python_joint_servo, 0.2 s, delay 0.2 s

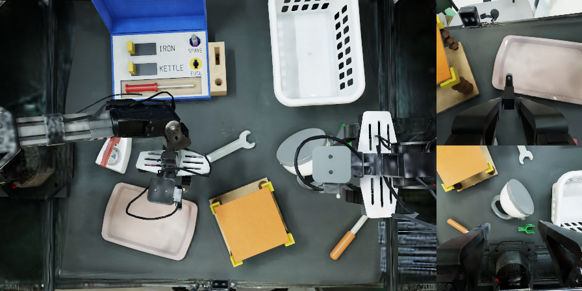R joints 1 -28 19 0 83 2, -6 -206 279, 0 25 -97, 100 1 0, 64. L joints 12 16 19 -43 71 125, -67 94 87, -66 1 -75, 8 100 -5, 13. Camera 0 -2 857, 4 1 -100, 0 -100 -1
right.servo_j([0.018, -0.489, 0.333, -0.006, 1.456, 0.027])
right.gripper.move(0.064)
left.servo_j([0.202, 0.273, 0.335, -0.746, 1.241, 2.190])
left.gripper.move(0.013)

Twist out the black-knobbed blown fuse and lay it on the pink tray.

left.servo_j([0.116, 0.361, 0.558, -1.192, 1.145, 2.410])
left.gripper.move(0.000)
